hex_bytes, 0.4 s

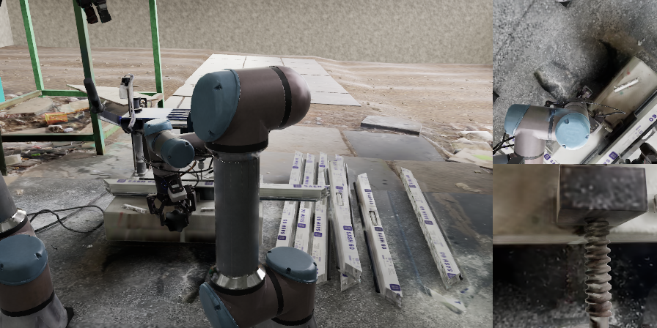R -206 630 1087, 11 99 1, 99 -11 -3, 73. L -350 54 1037, 25 96 10, -60 7 80, 87. Camera 772, 1 37 93, 100 -1 0

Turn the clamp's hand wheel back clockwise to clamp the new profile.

7FC7F67F2A297857FC2CF800800800800800800000
